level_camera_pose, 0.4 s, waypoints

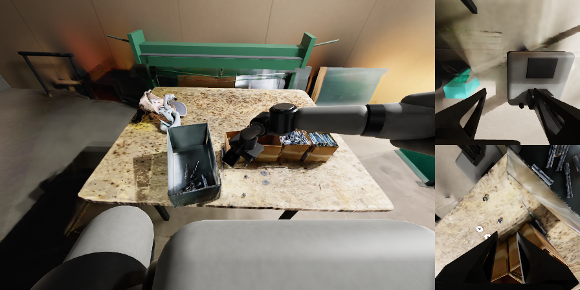R 92 451 356, -7 100 -2, -77 -4 64, 35. L -174 905 103, 0 99 14, 100 0 1, 89. Base. Camera 564, 0 71 70, 100 0 0
R523613339493600498423496564035 L457726276500599514600500501089 B500500500

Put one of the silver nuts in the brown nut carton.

R531628340500600500426500568036
